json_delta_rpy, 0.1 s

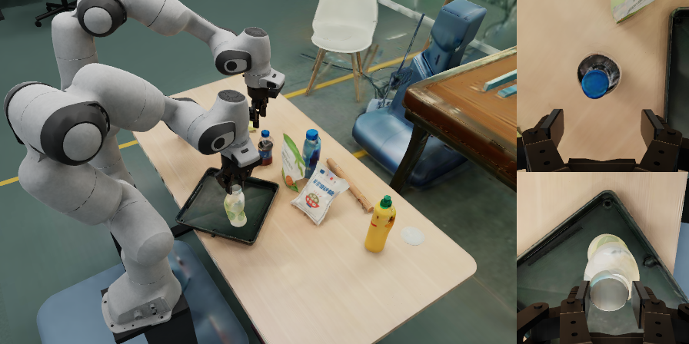R 320 -126 200, -1 1 -100, -99 -11 1, 33. L 536 122 216, 3 -1 -100, -75 -66 -1, 62. Camera -35 -959 1121, 33 64 -69, 88 -47 0

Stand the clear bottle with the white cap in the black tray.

{"right": {"position": {"x": 0.3, "y": -0.2, "z": -6.2}, "grip": 0.00}, "left": {"position": {"x": 0.6, "y": -0.7, "z": 0.1}, "rotation": {"roll": 0.1, "pitch": 0.2, "yaw": 0.0}, "grip": 0.72}}
